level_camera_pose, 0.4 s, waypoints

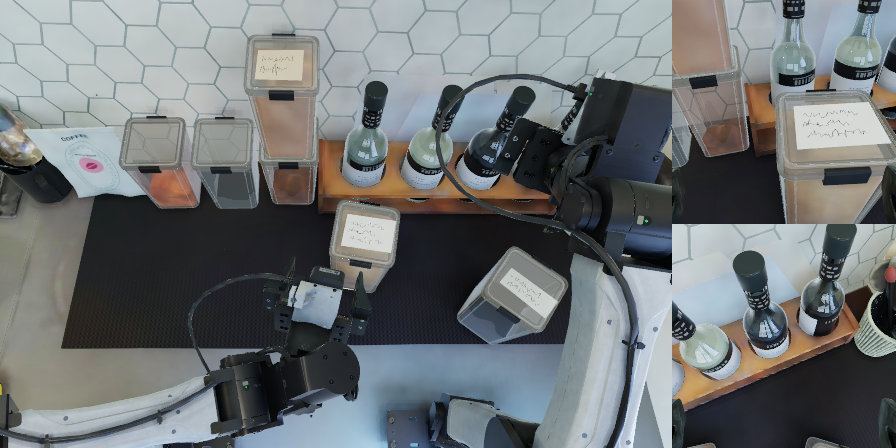R 297 485 318, 26 69 68, 93 2 -37, 98. L 10 643 209, 20 25 95, 98 0 -21, 98. Camera 881, 4 91 41, 100 -4 0
R574621330526569568593502463098 L503661302520525595598500479098

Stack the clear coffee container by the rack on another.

R587618327524569568593503464098 L510671297519522596598497481098
